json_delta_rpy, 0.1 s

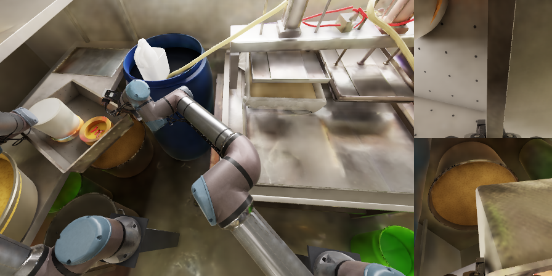R 526 558 79, 19 70 -68, -88 43 20, 13. L 377 1038 75, 43 35 -83, -87 41 -28, 13. Camera 54 2 703, 50 14 -86, 15 -99 -7

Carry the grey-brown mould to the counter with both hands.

{"right": {"position": {"x": 0.1, "y": 0.1, "z": -1.8}, "grip": 0.00}, "left": {"position": {"x": -0.3, "y": -0.5, "z": -2.1}, "grip": 0.00}}
